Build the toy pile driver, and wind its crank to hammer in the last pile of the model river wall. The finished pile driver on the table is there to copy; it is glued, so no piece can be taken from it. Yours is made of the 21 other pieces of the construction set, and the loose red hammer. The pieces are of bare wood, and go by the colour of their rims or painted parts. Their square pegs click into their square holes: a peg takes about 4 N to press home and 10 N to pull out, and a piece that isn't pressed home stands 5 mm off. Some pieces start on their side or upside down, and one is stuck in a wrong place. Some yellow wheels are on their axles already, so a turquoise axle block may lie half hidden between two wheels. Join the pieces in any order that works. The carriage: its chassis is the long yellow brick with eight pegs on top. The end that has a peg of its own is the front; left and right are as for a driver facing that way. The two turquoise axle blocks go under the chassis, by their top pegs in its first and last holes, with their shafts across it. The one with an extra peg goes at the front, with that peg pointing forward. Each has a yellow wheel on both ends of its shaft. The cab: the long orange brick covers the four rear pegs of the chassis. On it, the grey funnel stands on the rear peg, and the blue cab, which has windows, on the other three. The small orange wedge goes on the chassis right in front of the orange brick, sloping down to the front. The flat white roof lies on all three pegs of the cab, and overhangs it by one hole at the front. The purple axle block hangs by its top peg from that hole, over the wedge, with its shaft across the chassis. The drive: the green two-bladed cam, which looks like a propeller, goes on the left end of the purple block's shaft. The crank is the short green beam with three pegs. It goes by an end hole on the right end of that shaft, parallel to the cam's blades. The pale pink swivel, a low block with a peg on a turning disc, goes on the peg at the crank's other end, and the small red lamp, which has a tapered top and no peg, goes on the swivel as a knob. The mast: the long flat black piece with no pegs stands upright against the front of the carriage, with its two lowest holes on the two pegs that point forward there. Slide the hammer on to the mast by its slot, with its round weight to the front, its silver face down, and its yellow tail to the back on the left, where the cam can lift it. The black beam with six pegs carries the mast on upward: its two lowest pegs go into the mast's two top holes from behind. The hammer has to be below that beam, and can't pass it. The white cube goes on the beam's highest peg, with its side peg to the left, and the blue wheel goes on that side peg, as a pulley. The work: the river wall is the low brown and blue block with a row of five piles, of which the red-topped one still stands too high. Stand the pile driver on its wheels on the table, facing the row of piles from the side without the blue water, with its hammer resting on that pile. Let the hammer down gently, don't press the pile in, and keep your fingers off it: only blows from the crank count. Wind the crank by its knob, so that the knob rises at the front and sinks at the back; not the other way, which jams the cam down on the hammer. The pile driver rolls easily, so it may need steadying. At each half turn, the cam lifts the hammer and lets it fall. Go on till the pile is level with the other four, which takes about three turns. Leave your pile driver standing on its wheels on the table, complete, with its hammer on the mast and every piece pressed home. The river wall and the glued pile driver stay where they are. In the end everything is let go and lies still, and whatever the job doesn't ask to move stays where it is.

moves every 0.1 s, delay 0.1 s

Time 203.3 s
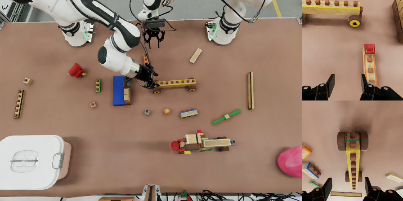C569 R500699360565576505493499600065e380584411 L496705421506586450401500489053e585575433

R457500492497495511500
R453501491497495511500
R452499490497495511500
R451499490497495511500
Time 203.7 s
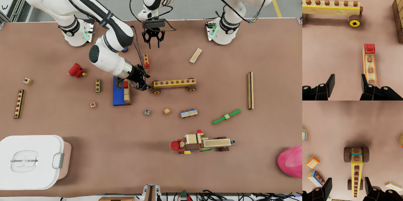C569 R487698356558581505492500600065e378579417 L496705421506586450401500489053e585575433

R463499493497495509500
R462500493497495509500
R461501493498495509500
R455502491498495509500
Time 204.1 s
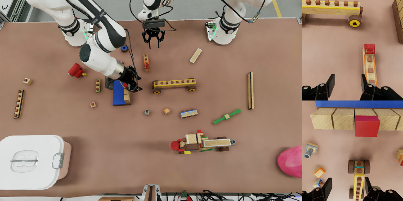C569 R475698353552585504490502600065e376575421 L496705421506586450401500489053e585575433

R464501493498496508500
R462501492498495508500
R460501492498494508500e490494507
R455501491498494509500
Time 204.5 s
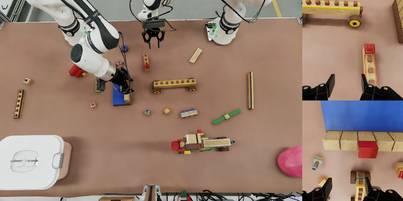C569 R464698351546589503490502599065e373573424 L496705421506586450401500489053e585575433

R464501492498494508500
R463501492498494508500
R462501492498494508500
R456502490498493509500
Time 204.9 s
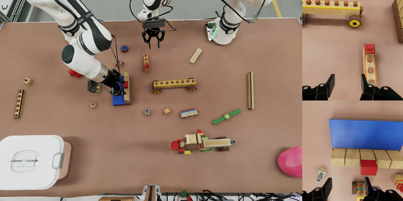C569 R451699348540592502488502599065e370571427 L496705421506586450401500490053e585575433

R464501492498494508500
R462502491498493508486
R460502491498493509486
R454503489498492510486
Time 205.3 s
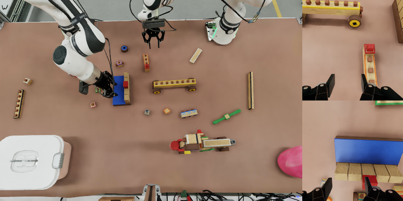C569 R441699345535594502488503599059e369570428 L496705421506586450401500490053e585575433

R463502491498493508500
R462503490498493508500
R460504490498492509500
R454505489498492511500
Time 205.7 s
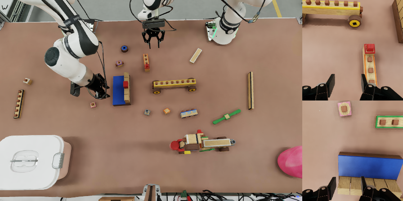C569 R429700343529596501486503599051e367569429 L496705421506586450401500490053e585575433

R463504491499492509500
R462505490499493509500
R460506489499492510500
R455508488498492512500
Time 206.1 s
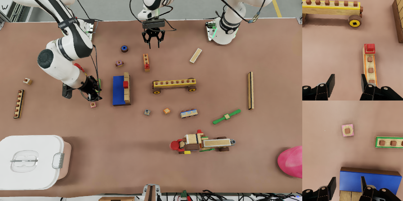C569 R418702340522598501484503599051e365569429 L496705421506586450401501489053e585575433

R465506491499493510500
R467510491499493510500
R469513491499493511500
R470515491499494512500
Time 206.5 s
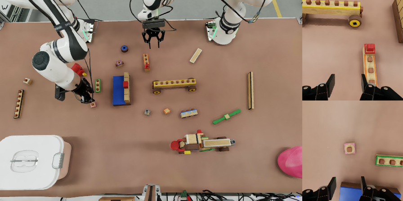C569 R406704337513599500479503598051e364569429 L496705421506586450401501489053e585575433

R476519491500495511500
R485522492500495510500
R492524492500495508500
R496523492500495507500
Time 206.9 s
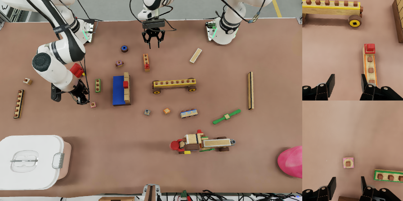C569 R399707337504600500478501598051e364570427 L496705421506586450401501489053e585575433

R499521490500495505500
R501519488499495504500
R502518487499496503500
R502518487499496503500
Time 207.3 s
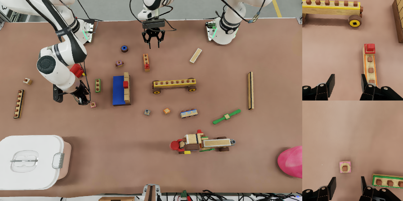C569 R398710338502600501477499597051e364571425 L496705421506586450401501489053e585575433

R502518487499496503500
R503515487498496503500
R503512487498496503500
R503510487498496503500
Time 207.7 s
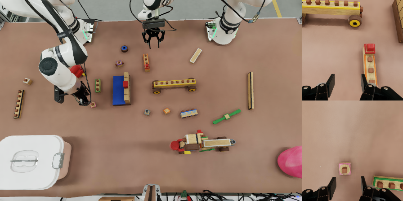C569 R398713338502600501477499597051e364572424 L496705421506586450401501489053e585575433

R503509487499496503500
R502509488499496503500
R502509488499496503500
R503508489499497502500
